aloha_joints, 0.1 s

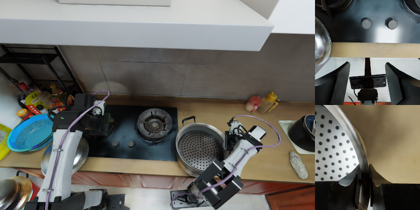R joints -55 82 68 -51 -27 -43, 225 -452 148, 59 -4 -81, -10 -99 -2, 13. L joints -3 80 100 -81 2 2, 269 213 284, 48 -5 -87, -10 -100 0, 61. Camera -75 -40 873, 65 -4 -76, -6 -100 1
[-0.053, 1.394, 1.743, -1.416, 0.028, 0.041, 0.70, -0.963, 1.438, 1.187, -0.892, -0.476, -0.748, 0.15]

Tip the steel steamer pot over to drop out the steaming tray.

[-0.053, 1.394, 1.743, -1.416, 0.028, 0.041, 0.72, -0.925, 1.374, 1.361, -0.882, -0.298, -0.788, 0.00]
